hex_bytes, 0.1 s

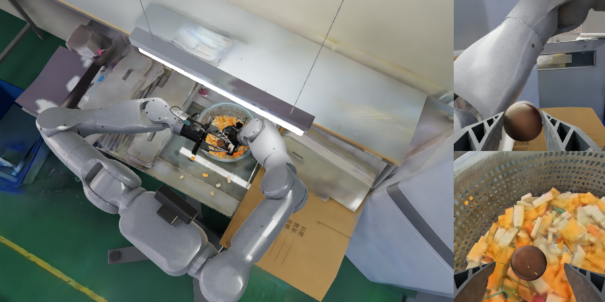R -9 1300 458, -55 82 18, 31 0 95, 55. L 5 1034 345, 91 11 -41, -41 9 -91, 30. Camera 1373, 1 95 30, 100 -1 0

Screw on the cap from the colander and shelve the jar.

8027FD8118008008005B5800800800800800800FFF
